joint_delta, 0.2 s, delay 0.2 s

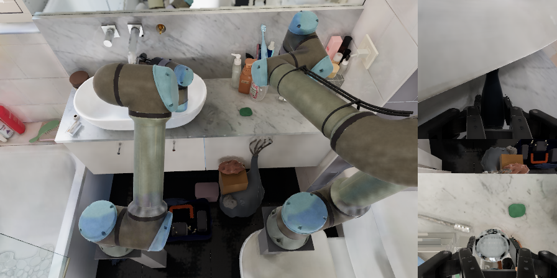R joints -74 -87 -113 -57 86 16, 524 -316 209, 23 0 -97, 0 100 0, 51. L joints -99 -136 -98 26 141 13, 738 262 154, 67 68 -28, -48 70 54, 33. Camera -199 -24 959, 52 -1 -85, -4 -100 -1

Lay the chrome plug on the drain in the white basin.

R500500500500500500460 L492532481452457490467
